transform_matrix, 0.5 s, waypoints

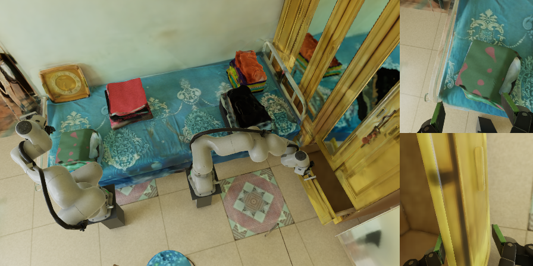R -90 -1141 322, 1 -43 -90, -4 90 -43, 72. L 290 527 851, 44 18 -88, 35 -94 -1, 88. Camera -715 -168 2207, 51 -12 -85, -23 -97 0
right matrix: -0.999 -0.041 0.014 -0.090 -0.043 0.900 -0.434 -1.141 0.005 -0.434 -0.901 0.322; gripper: 0.072
left matrix: 0.824 0.354 0.442 0.290 0.306 -0.935 0.178 0.527 0.477 -0.012 -0.879 0.851; gripper: 0.088

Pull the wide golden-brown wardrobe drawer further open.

right matrix: -0.998 -0.051 0.029 -0.090 -0.059 0.899 -0.434 -1.138 -0.004 -0.435 -0.901 0.324
left matrix: 0.795 0.429 0.430 0.278 0.375 -0.903 0.209 0.551 0.478 -0.005 -0.878 0.857
